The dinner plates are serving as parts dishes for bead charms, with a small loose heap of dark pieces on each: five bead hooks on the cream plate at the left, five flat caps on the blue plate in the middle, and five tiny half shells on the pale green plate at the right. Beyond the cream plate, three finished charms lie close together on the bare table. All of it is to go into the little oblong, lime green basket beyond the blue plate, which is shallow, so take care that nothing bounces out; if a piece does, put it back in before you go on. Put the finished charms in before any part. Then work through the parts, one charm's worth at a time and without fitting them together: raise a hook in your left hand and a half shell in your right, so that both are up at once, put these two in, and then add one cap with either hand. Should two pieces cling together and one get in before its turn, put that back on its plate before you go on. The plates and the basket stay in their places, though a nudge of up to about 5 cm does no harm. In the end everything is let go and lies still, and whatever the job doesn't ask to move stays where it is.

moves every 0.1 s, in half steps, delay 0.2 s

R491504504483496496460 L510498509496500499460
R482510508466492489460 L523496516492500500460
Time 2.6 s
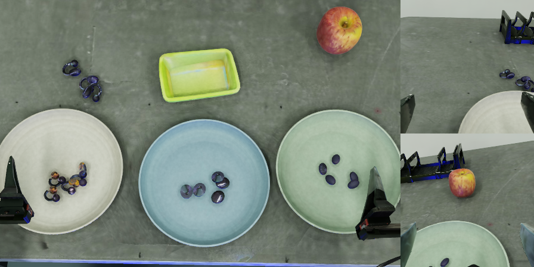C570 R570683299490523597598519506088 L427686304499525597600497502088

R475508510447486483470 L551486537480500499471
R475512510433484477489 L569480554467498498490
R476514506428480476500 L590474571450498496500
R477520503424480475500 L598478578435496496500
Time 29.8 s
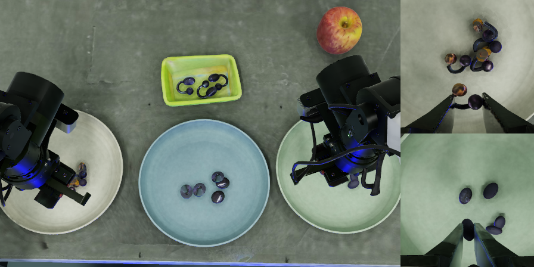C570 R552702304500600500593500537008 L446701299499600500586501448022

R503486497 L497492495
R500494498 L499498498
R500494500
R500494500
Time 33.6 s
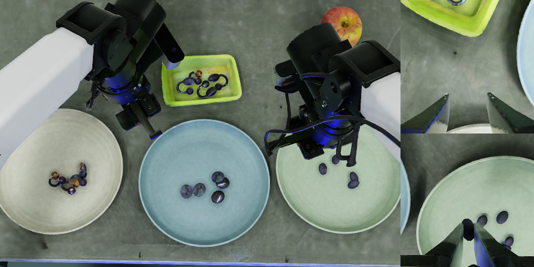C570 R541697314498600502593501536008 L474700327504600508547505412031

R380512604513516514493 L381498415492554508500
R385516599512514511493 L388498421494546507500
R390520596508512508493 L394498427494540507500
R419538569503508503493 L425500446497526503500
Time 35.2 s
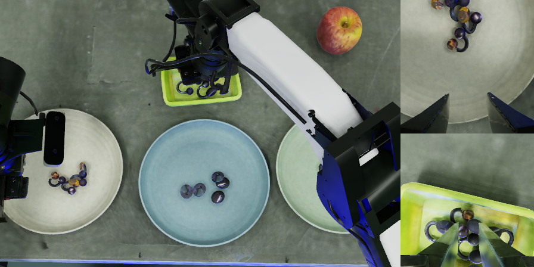C570 R503710347488598515596508525016 L437698302498600501503501400031

R500486500
R500468500
R502448484498498500500
R504440466497496497500
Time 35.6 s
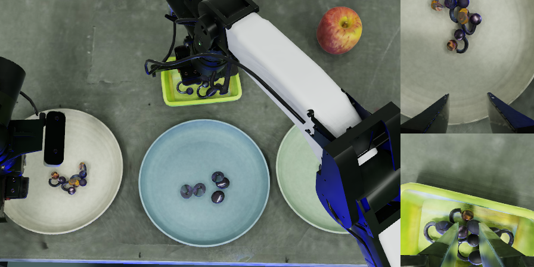C570 R503709347489598515596507525016 L437698302499600501503501400031

R506440419493484494522
R506444384490474491522
R506456357485466486513
R510464352483462484500
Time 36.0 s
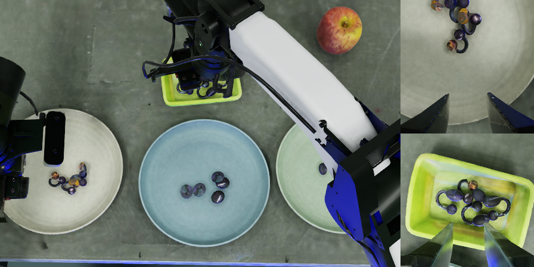C570 R504699335491599511594505532036 L437698302499600501503501400031

R512468359485464486500
R513468371486470488500
R512476410492482492500
R509482440495492497500
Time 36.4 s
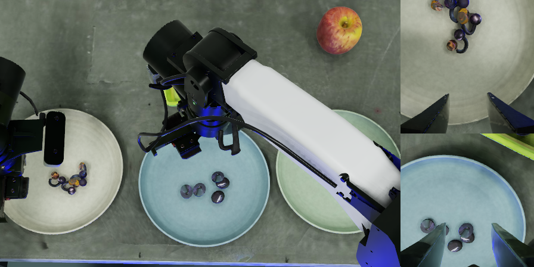C570 R505693309499600500585501552037 L437698302499600501503501400031

R507490473
R505492489
R505494495
R503494495
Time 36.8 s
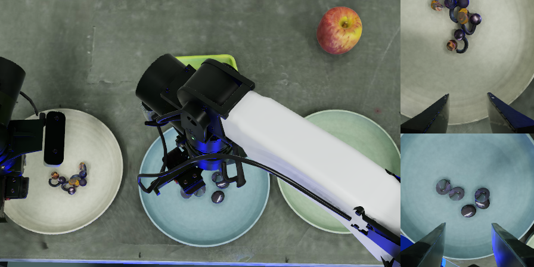C570 R505692302501600498583501556037 L437698302499600501503501400031

R503492497
R503492497
R503494497
R500496498
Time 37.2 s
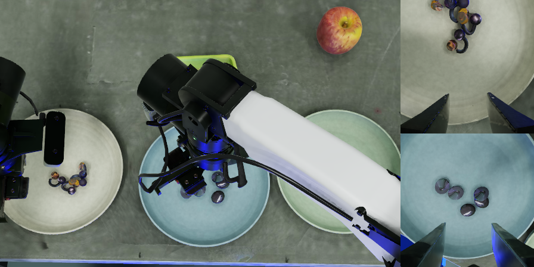C570 R506691301501600498583501556037 L437698302499600501503501400031

hold
hold
hold
hold
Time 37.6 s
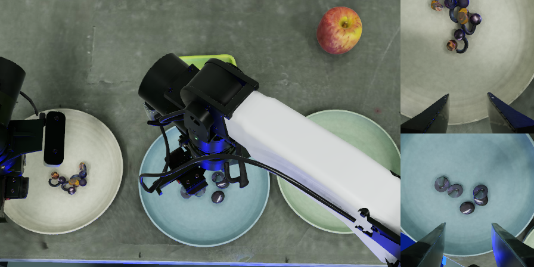C570 R506691301501600498583500556037 L437698302499600501503501400031

R503514497502502500500
R506528491502506500500
R511560482500520500500
R510586476502530500500
R507592481502526500500
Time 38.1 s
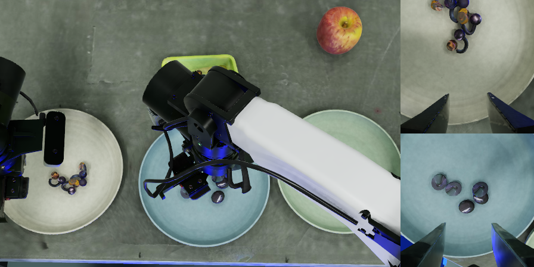C570 R507695300501600498585500553037 L437698302499600501503501400031

R500582492503516503500
R496554501505508505500
R498538501
R495518503501500502485
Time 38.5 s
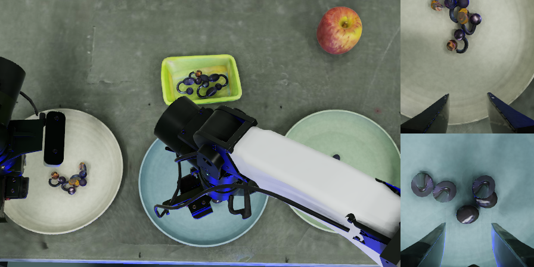C570 R510710296501600497591500541037 L437698302499600501503501400031

R497510503500500500485
R500506500500500500477
R500504500500500500485
R500488500500500498493
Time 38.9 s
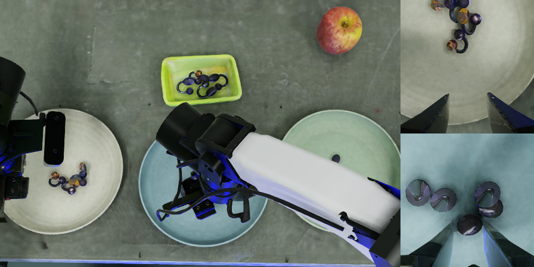C570 R509713296500600498592501540020 L437698302499600501503501400031

R500474500500500498495
R502440500500500498495
R502414500500500500495
R502422499502500500504
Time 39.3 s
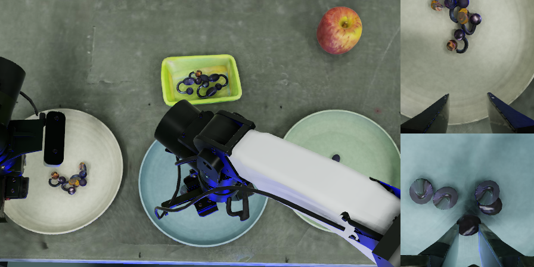C570 R509710296500600498592501540015 L437698302499600501503501400031

R505448495
R508478494
R505490497
R502496500
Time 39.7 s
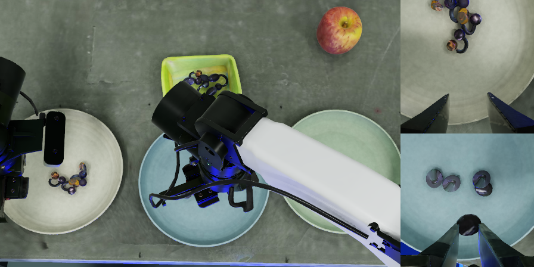C570 R509698296499600498592501540015 L437698302499600501503501400031

hold
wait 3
R497500514
R493500527
R484506564505504503500
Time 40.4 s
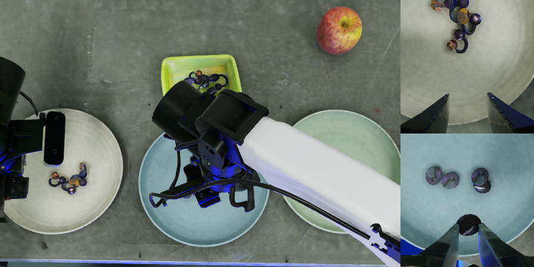C570 R509697296500600498592501540015 L437698302499600501503501400031

R478512589509508506500
R471514618516514510500
R463514633518516513500
R463516635518516513500
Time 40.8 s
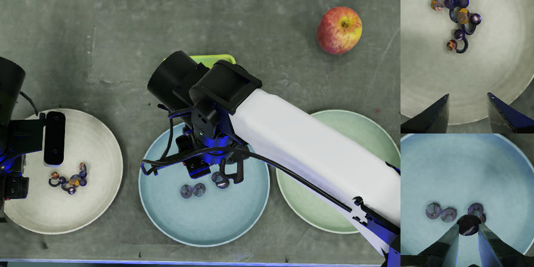C570 R505697309496600503594502535015 L437698302499600501503501400031

R464522629516514512500
R473538594510510509500
R482552566505504503500
R488550530
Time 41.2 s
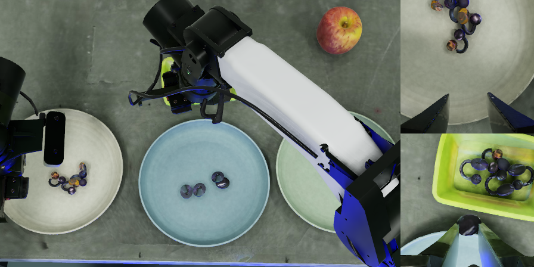C570 R499700333489598514596507526015 L437698302499600501503501400031

R493544513
R497528505500500500514
R497520503500500500509
R500514502
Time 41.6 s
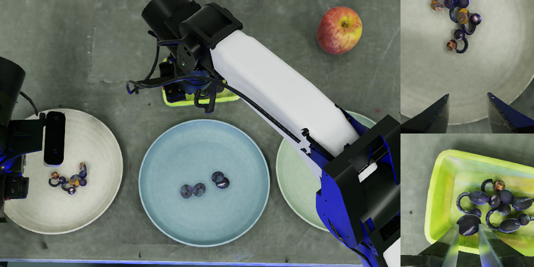C570 R497707339489598515597507524016 L437698302499600501503501400031

R500510502
R500510502
R500508502
R500508502
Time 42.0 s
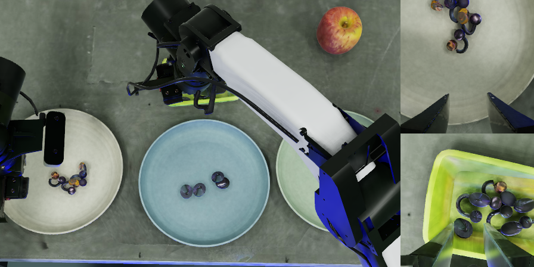C570 R497708339489598515597507524024 L437698302499600501503501400031

R500508502
R500508500
R500504500
hold
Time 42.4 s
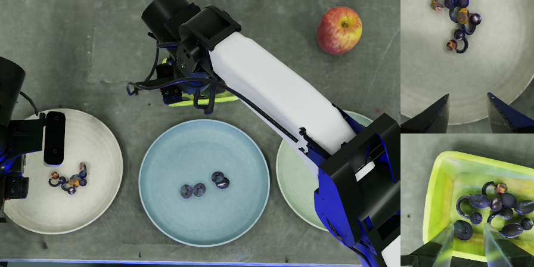C570 R497709339489598515597507524024 L437698302499600501503501400031

R500486500
R500470500
R517456490
R534452478498502500500
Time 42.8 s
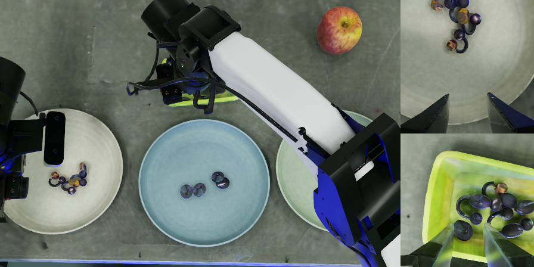C570 R497708339489598516597507524024 L437698302499600501503501400031

R573462454492510498500
R600478436491516496500
R621492429487524495500
R621492429487528495500
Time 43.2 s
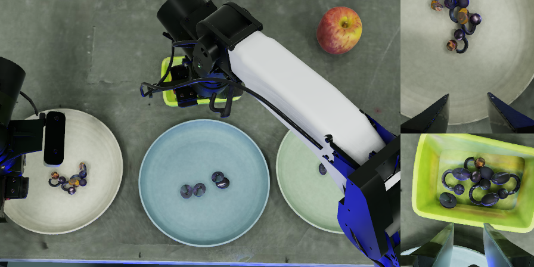C570 R509702331492599511598506520024 L437698302499600501503501400031

R621494427487530495500
R622494423484528496500
R612494429488524497500 L515504506500514500500
R603494433490520498500 L533508510500530500500
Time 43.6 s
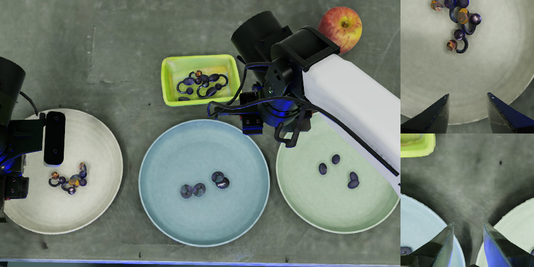C570 R531702319498600504600502504024 L437698302499600501503501400031

R574494452494510499500 L544510513500540500500
R545496468 L546510515502542500500
R519496482 L528506511502526500500
R506494493 L509502506502510500500
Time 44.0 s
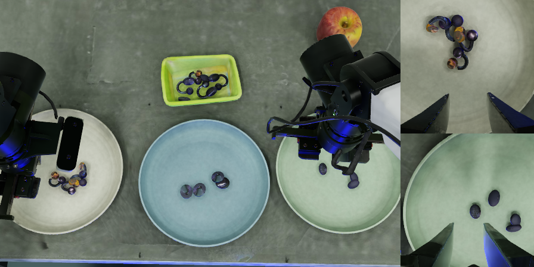C570 R548701309500600499600500491024 L442700303499600500486500401031

R499494498
R499494498
R499494498
R499494498
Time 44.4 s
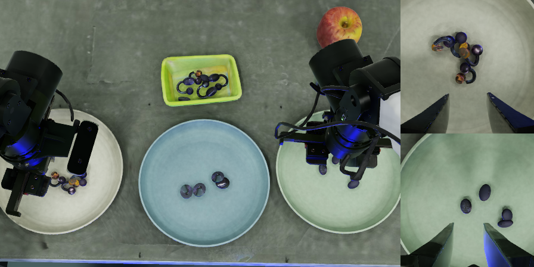C570 R550701307500600498600500492024 L446700305499600501478501403031

R499496498
hold
hold
hold
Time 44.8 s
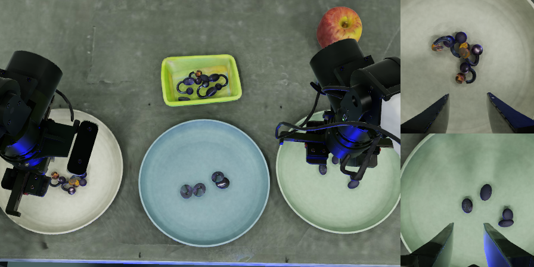C570 R550701307499600499600500492024 L445700305499600501477501403031

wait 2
R498514500500506500500 L500514500500506500500
R498530500500512500500 L502528500500512500500
R497552503500516500500 L501552502500514500500
R496568507500516500500 L501568504500514500500
R496556507502510500500 L501554504502508500500
R496536507504506501500 L502534507
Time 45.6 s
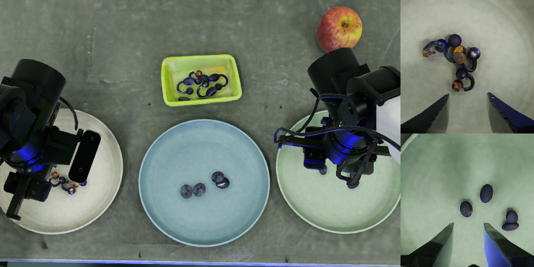C570 R550707306500600498599500487024 L445707304499600500471499404031

R496516507504502501490 L502514507502500499494
R497510503500502500490 L501508502500500500494
R498504501500502500480 L502502500500500500483
R498502501500502500485 L502502500500500498486
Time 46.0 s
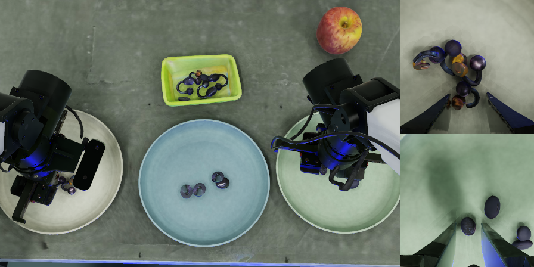C570 R550713307499600499599500484017 L445713305498600501469500405027

R500488502500502500492 L500488502500500498492
R500474502500502500492 L500472500500500500494
R500440502500500500492 L502440499500500500494
R500414502 L499418494498500500494
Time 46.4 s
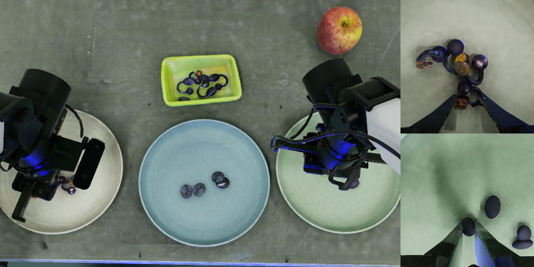C570 R550712307499600498599500484009 L445712306499600502469501405018

R500424498 L498428491496500501504
R502448492 L497452489
R502478492 L497480487494498501500
R500490498 L498492491
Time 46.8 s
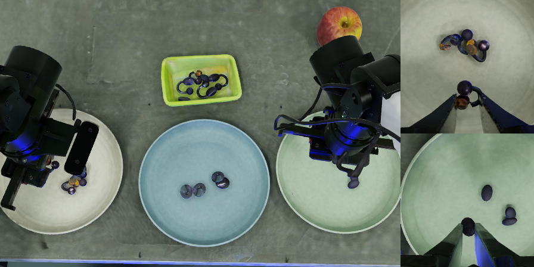C570 R549699308499600499599501484009 L446699307499600503469503405018

L499498494
L501500496
L501500496
hold
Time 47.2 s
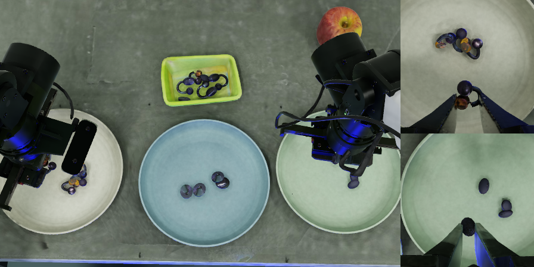C570 R550697307499600498599500484009 L445697306499600502469501405018

hold
hold
hold
hold
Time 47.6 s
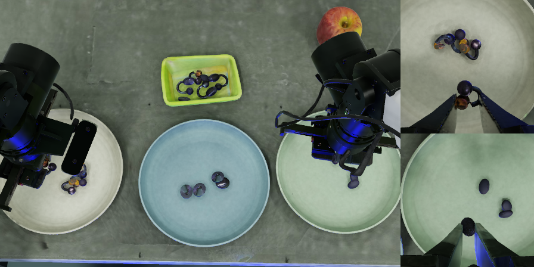C570 R550697307499600498599500484009 L445697305499600501469501405018

L512500509
L524502520500496498500
L556504549505484495500
L582506570508476494500
L606506590511462488500
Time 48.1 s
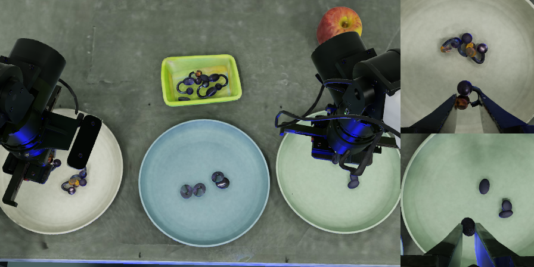C570 R550697307499600498599500484009 L448697308499600501471500404018

L612506596512454484500
L616508599512448484500
L618508599512448484500
L614510598510454486500
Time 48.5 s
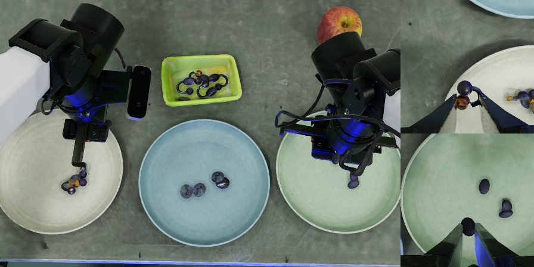C570 R550697307499600498599500484009 L467698324505600507493508401018

L610512597509460488500
L583530574506474493500
L556546549502486499500
L524550527501494502500
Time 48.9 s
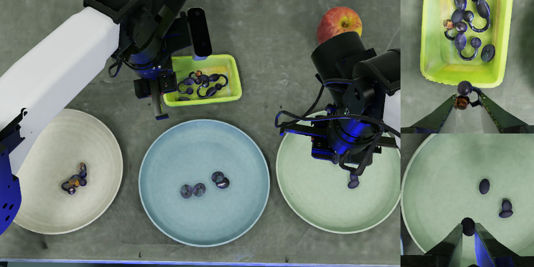C570 R550697307499600498599500484009 L489700342511598515519513403018

L508544516
L501526511504498501514
L501514511504498501508
L500494510
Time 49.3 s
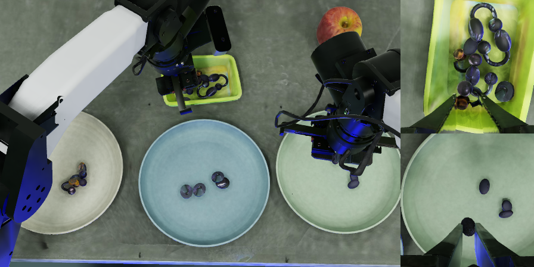C570 R550697307499600498599500484009 L493708345510598515523512403020

L500478508
R487502509502498500492 L486464497501498502500
R476502521502494500492 L473456483501494502500
R445504548508478502492 L443466455497484503509
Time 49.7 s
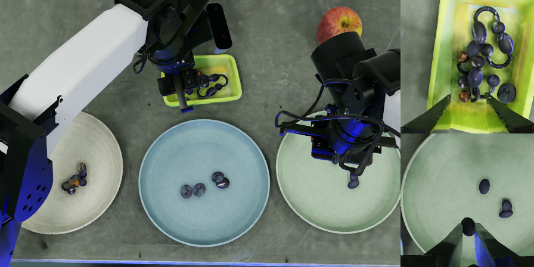C570 R549697308499600498599500484009 L493706346511598515523513404026

R421506571514466503492 L419482435495474505509
R396508590519448507492 L402494422492462506505
R389508600523438508492 L395494423493452504500
R386510602523438508492 L396494421493448504500
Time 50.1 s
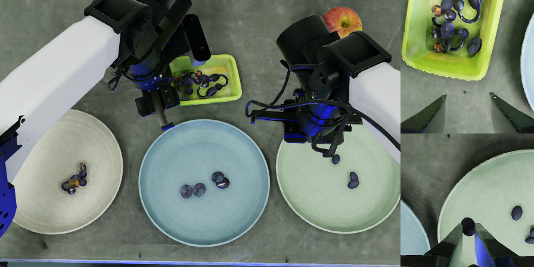C570 R538698317498600503600503499009 L483701334507599511532508406034

R387512598521442505492 L396496421490446506500
R413528576514460503492 L394498418490448506500
R438542553508476502492 L393498414490450508500
R471548528502490500492 L402496420492460506500
